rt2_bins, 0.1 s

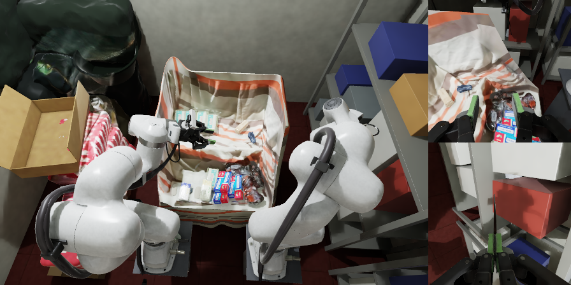R 402 -632 229, -10 -59 -80, -3 -81 59, 6. L 370 28 330, 16 -89 -43, -98 -18 0, 50. Camera -193 -9 1240, 51 3 -86, 5 -100 0

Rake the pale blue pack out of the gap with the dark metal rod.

0 129 126 126 127 128 128 254 128 128 128 128 128 128 115
